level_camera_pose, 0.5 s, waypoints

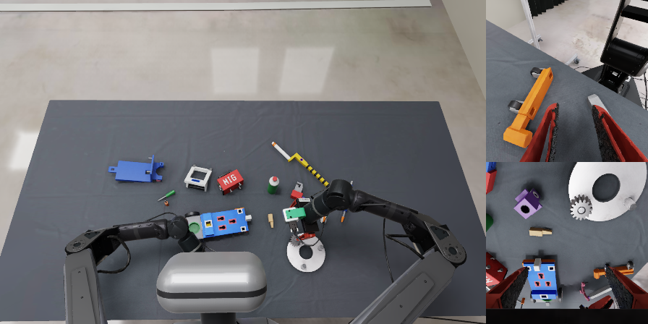R 194 1048 302, -39 92 -7, 18 0 -98, 97. L -60 1137 123, 54 51 -67, -79 2 -61, 31. Camera 1208, 2 89 45, 100 -2 0
R549762326461592493518500402097 L485784281554551433421502439031

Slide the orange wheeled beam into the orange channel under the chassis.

R549762326460592493518501402098 L496789282534578448412506453032
